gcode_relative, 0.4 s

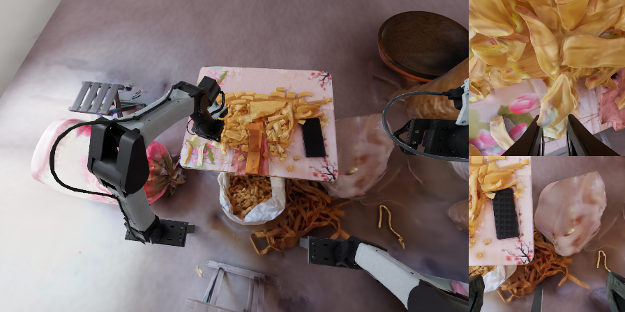R 271 -356 323, 49 -1 -87, -1 -100 1, 98. L 345 143 57, -8 -20 -98, -26 -94 22, 22. Camera 55 5 731, 32 9 -94, 11 -99 -5

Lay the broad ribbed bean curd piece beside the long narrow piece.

T2 G91 G1 X-0.4 Y-0.5 Z-0.3 A-0.1 B0.2 C0.0 S18.0
